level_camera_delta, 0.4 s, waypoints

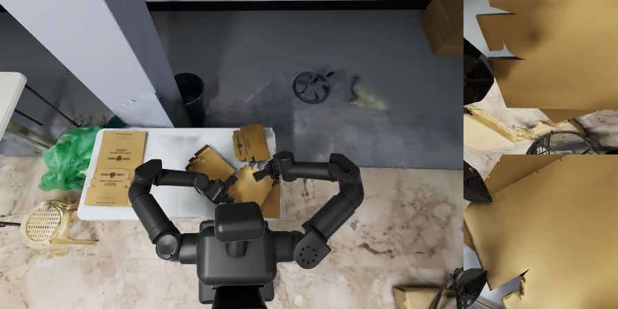R 223 1233 286, 2 99 -10, -44 10 89, 84. L 43 1220 94, 59 71 -37, 58 -70 -43, 0. Camera 1314, 0 94 33, 100 0 0

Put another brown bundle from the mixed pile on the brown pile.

R512508495496475502499 L563501491499474491500
